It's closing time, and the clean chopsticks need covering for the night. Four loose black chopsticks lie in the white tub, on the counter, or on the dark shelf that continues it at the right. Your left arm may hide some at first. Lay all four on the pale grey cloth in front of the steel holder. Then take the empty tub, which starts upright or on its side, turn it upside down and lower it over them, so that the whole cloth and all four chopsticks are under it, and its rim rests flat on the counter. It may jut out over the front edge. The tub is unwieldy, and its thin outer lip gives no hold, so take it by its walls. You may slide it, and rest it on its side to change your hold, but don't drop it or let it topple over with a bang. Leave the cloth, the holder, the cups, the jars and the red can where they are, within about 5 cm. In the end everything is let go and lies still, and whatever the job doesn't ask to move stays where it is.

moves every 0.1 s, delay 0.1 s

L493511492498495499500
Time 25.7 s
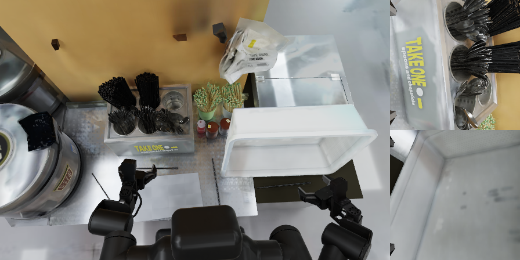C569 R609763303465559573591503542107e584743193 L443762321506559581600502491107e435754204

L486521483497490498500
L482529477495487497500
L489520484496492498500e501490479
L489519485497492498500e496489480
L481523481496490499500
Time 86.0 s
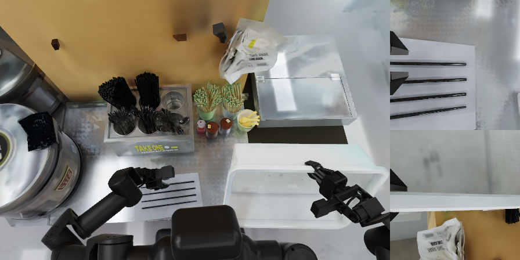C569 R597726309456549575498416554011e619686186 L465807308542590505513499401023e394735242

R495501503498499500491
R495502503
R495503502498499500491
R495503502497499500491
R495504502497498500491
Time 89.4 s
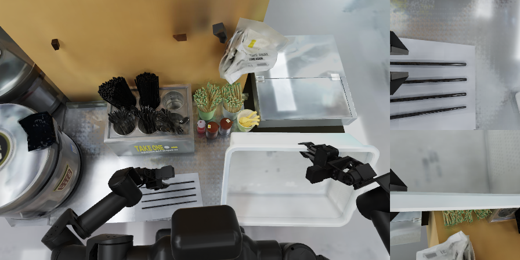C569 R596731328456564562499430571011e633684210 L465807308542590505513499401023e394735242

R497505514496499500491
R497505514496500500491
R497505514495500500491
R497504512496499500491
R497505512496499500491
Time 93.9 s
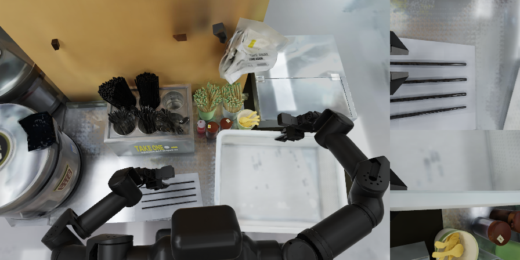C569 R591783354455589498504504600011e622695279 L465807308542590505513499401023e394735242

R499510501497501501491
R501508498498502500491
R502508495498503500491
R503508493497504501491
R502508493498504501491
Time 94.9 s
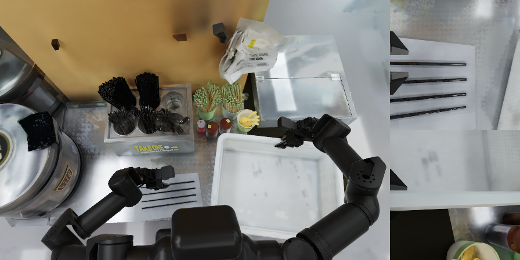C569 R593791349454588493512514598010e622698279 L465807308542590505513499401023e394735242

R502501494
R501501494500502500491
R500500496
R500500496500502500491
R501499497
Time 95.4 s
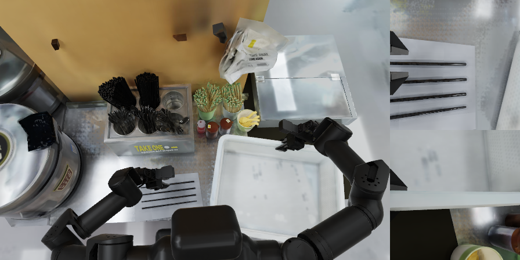C569 R594792346454588494515515598010e624698276 L465807308542590505513499401023e394735242

R500499497
R500500498
R500500498500501501491
R501500498
R501500497500502500491
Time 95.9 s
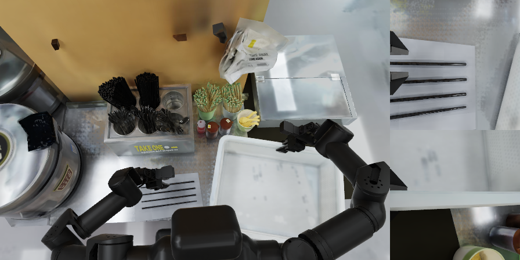C569 R594792344453588494516515598010e625697275 L465807308542590505513499401023e394735242

R501501496
R501501496
R501501497500501500491
R501502496
R501502496500502500491
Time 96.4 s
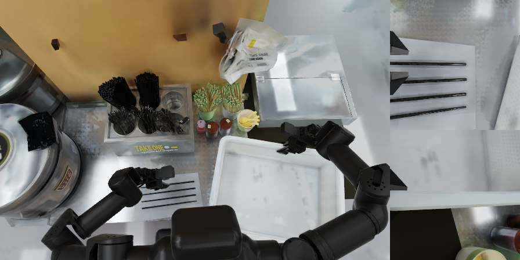C569 R595792343453588495518515597010e626697273 L465807308542590505513499401023e394735242

R501502496
R500502498
R500502499
R500502499
R500502499
R500502499
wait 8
R500501499500500500540 L506499497504501499500
R500501499500500500540 L511499494508502498500
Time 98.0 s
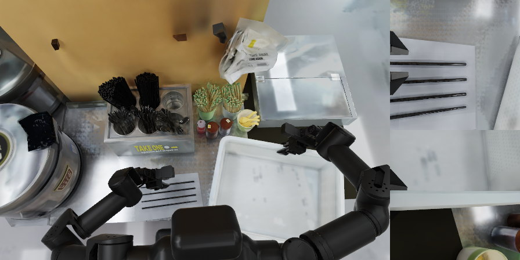C569 R595792342453588495519515597017e626696272 L466806309543590507512502401023e393735240

R500500500500500500540 L514500490508503497500
R500499502501500500523 L512501490507503497500
R500499502501500500510 L512500491507503497500
R500498502 L512500491508503497500
R500498502 L513500491508503497500
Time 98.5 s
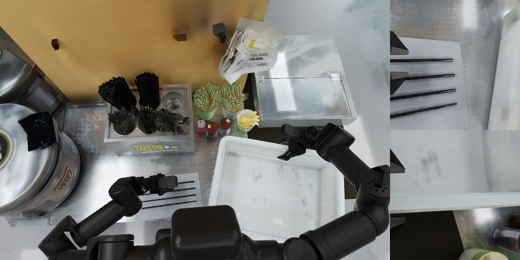C569 R595793341453588495519516597058e626697272 L472806305548586517508515401023e392734236

R500498502 L512501490507503497500
R500498502 L513501489507503497500
R500498502 L513501489507504497500
R500498503 L514501489508504497500
R499498502 L513502490507503497500
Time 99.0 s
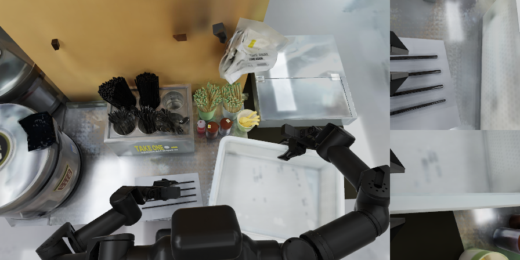C569 R595793341453588495519515597058e626697272 L479805302555579528504532405023e391733230

R499499502 L513502488506503497500
L512502489508503497500
L513502489508503497500
L512503488506503498500
R501496502 L513502489507503498500
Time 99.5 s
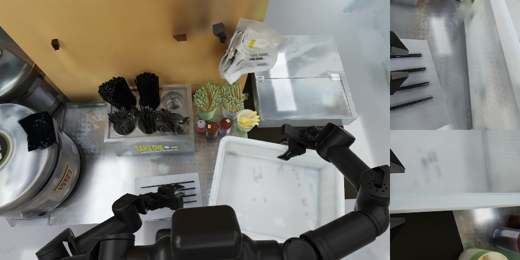C569 R595793341453588495519515597058e627696272 L485805298560571536501545410023e391733227

R502493502 L514502490507503497500
R502491502 L514502489507503496500
R502491501 L513502490507503497500
R501491501 L513503489507503497492
R502491501 L514502490507503497492
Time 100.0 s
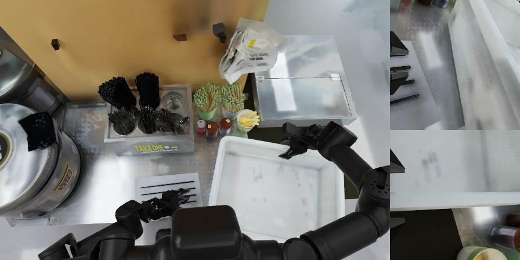C569 R596789342453588496519515597058e627695271 L491804295566561543500558418021e392734225

R502491501 L514503489507503497495
R502492501 L514502490507503497500
R502492501 L513503489507503497494
R502491501 L514502490508503497494
R502491502 L514502489507503497500
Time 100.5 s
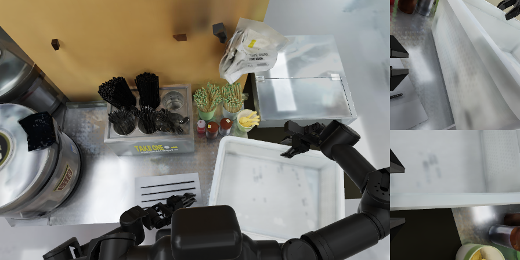C569 R597786342453588496519515597058e628694270 L497805291572551548499569428012e394736223

R502491502 L514502490507503497500
R501494501 L508502493504502498500
R501495501 L507502493503502498500
R501495500 L509501494505502498500
R501494500 L510501493505502498500
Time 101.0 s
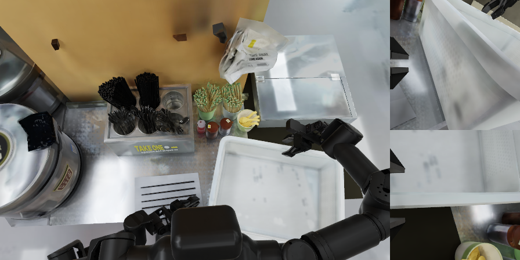C569 R598783343453588496519515597058e628693269 L502805287576543549499576435011e396738222

R501494500 L509501494505502498500
R501494501 L508501495504502498500
R501495501 L508501496504502498500
R501496501 L506500497503501499500
R501496500500500500495 L506501497503501499489
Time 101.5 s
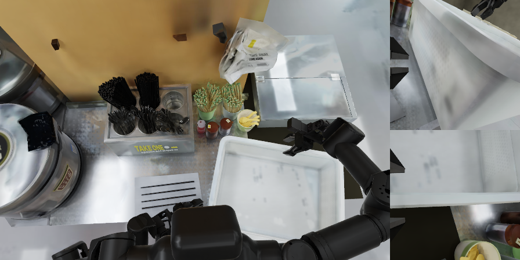C569 R598781343453588496519515597058e629692269 L505805285578537550500581441011e398740222

R501496500500500500495 L506500497503501499489
R501496500 L506501496502501499500
R501496501 L505500497502501499500
R501496501 L505500497503501499500
R501497500 L505500498503501499500
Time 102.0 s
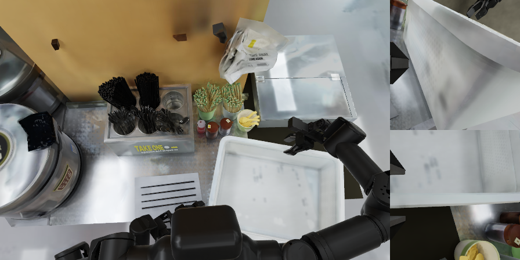C569 R598780343453588496519515597054e629692269 L507805284580533551500583445000e400741222

R501497500 L505500497
R500497500 L504500498502501499500
R500497500 L505499498503501499500
R501497500 L505500497502501499500
R501497500 L505500497502501499500
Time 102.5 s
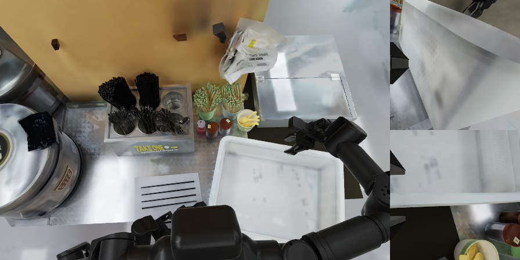C569 R599779343453588496519515597054e629691268 L509805283581529551501586449000e401742222

R501497501 L504500498502501499500
R501497500 L505500498502501499500
R500497500 L504500498502501499500
R500497500 L503500498
hold
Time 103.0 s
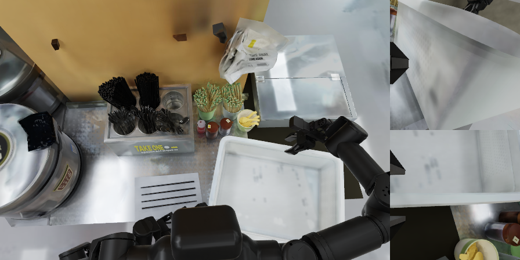C569 R599778343453588496519515597054e630691268 L510805282582527550501587451000e402743222

hold
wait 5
R505499502505502503500e504502492
R518491507517506508500e513502471
R535479509526510510500e518498455
R537476505521509506500e515495461
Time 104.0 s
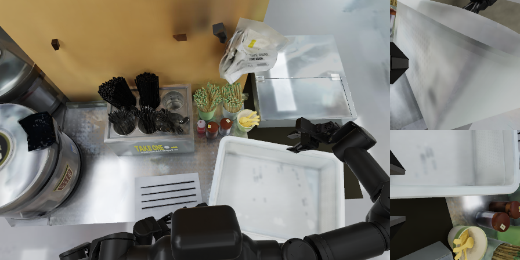C569 R603774346447584513523499597054e632691262 L511805282582527550502587451000e402743222

R519488500509505502500e506496481
R501498499
R497501499
hold
hold
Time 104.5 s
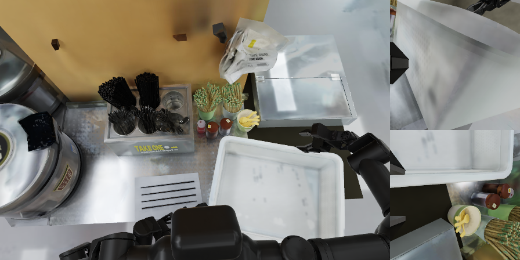C569 R610769346446579528530487595054e635690253 L511805282582527550502587451000e402743222

hold
R503501500e500500500
R513503502503501497500e501499498
R526506503505503493500e501498495
R539507503508504490500e502497492
R551508503510505487500e503496490
R561509499511505485500e503496488
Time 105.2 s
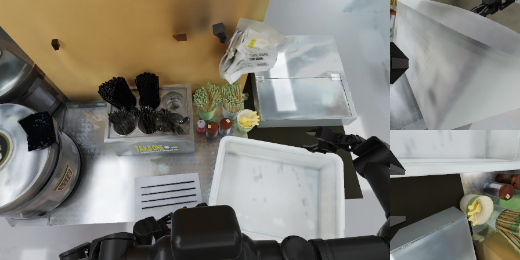C569 R622771348456582538531474592054e635689251 L511805282582527550502587451000e402743222

R566507494513505484500e503496486
R570507487513504483500e503497483
R570508478512503483500e503499481
R567509470512502484500e503502479
R562509462511500485500e502505476
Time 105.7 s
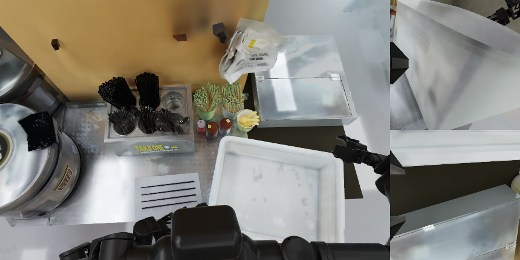C569 R658774340486578561522443579054e637688242 L511805282582527550502587451000e402743222

R553511454510499487500e501507475
R543514448509498490500e500509476
R531520439507496493500e499511477
R520524434505495496500e498513477
R508528430503496500500e497515478
